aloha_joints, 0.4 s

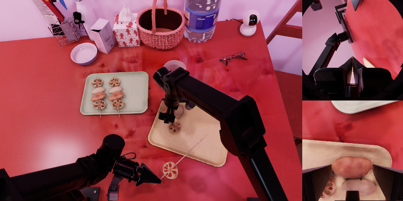R joints 38 139 115 -60 -5 142, 372 17 20, 2 13 -99, 98 -21 -1, 73. L joints -40 73 12 23 60 142, 88 42 97, -25 -92 -31, 37 20 -91, 1. Camera 2 -4 778, 48 11 -87, 7 -99 -9
[-0.698, 1.278, 0.206, 0.403, 1.052, 2.483, 0.02, 0.658, 2.424, 2.005, -1.049, -0.087, 2.473, 0.83]

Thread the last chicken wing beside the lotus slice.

[-0.698, 1.278, 0.206, 0.403, 1.052, 2.483, 0.00, 0.609, 2.237, 1.903, -1.180, -0.071, 2.125, 0.78]
